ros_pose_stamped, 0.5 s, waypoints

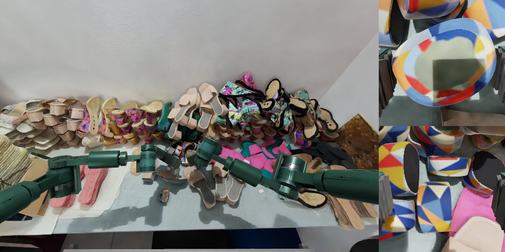R 490 -89 103, 60 -15 -79, 24 -90 35, 64. L 460 91 63, 31 -21 -93, -53 -85 1, 61. Base. Camera 60 -1 836, 64 0 -77, 0 -100 0
right_pose: {position: {x: 0.4898, y: -0.0887, z: 0.1032}, orientation: {x: 0.930, y: 0.170, z: 0.296, w: 0.136}}
right_gripper: {position: 0.0639}
left_pose: {position: {x: 0.4596, y: 0.0907, z: 0.0630}, orientation: {x: 0.943, y: -0.270, z: 0.183, w: 0.060}}
left_gripper: {position: 0.0606}
base: {forward: 0.0000, left: 0.0000, turn_left: 0.000}

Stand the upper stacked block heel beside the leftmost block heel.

right_pose: {position: {x: 0.4899, y: -0.0889, z: 0.1032}, orientation: {x: 0.930, y: 0.170, z: 0.297, w: 0.136}}
right_gripper: {position: 0.0633}
left_pose: {position: {x: 0.4442, y: 0.0877, z: 0.0971}, orientation: {x: 0.945, y: -0.266, z: 0.182, w: 0.061}}
left_gripper: {position: 0.0553}
